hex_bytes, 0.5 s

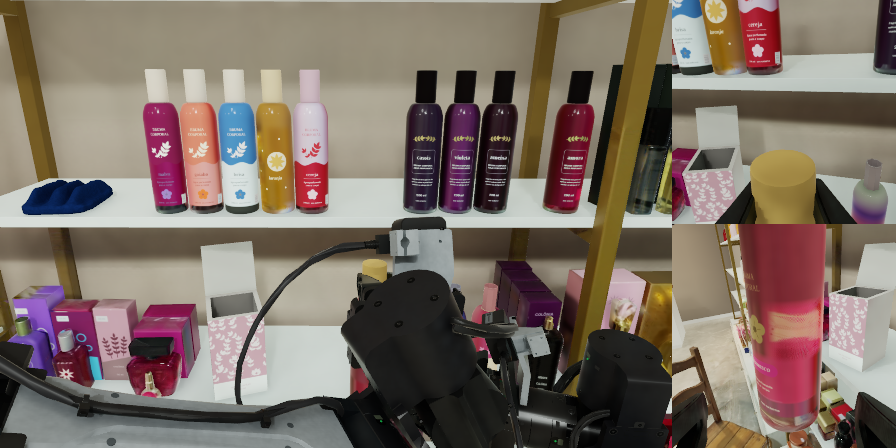R 96 324 398, -95 -1 32, 32 9 94, 73. L 41 207 425, -26 -7 96, 97 3 26, 25. Camera 498, 0 32 95, 100 0 0

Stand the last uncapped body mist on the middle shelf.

81480DA378768367F63F57FA80E7FC7EE800811FFF
